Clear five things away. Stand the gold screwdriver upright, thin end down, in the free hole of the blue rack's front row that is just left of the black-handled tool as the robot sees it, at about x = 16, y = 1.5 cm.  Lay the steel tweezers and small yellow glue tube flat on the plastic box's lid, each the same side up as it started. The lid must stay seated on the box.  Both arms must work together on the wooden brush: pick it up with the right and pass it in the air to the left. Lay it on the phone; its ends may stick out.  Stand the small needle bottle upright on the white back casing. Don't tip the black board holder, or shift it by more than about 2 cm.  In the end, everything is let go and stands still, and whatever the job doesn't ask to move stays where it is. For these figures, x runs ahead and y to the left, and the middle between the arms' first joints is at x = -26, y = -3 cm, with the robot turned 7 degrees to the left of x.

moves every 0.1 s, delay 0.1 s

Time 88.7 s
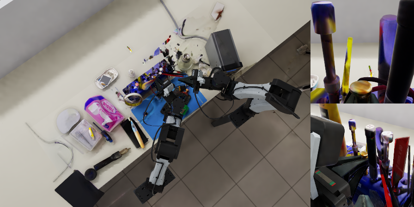C580 R527802332402514516516500599000 L498812339437497578578502563010

L501507498
L501506498
L500505498
L500504498
L499504498
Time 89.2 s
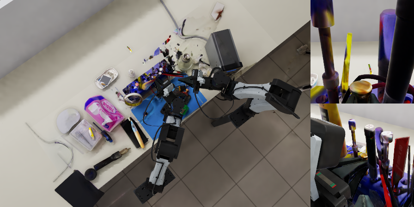C580 R527802332402514516516500599000 L498813339438498578578502562010

L499503498
L499502498
L499501499
hold
hold
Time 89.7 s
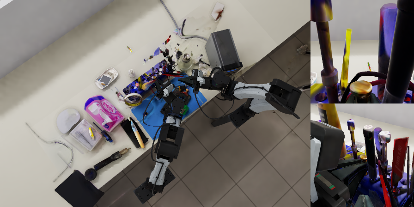C580 R527802332402514516516500599000 L499814339438498579579502562010

hold
L499500499499500501514
L500500499499500501507
L500498500
L500496501
L500496501
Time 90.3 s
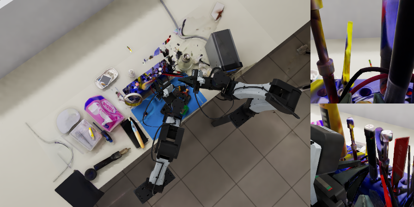C580 R527802332402514516516500599000 L498815338438499579579504562017

L500496501
L501496501
L505495496
L509495491
L515493483
L519490477502500498500
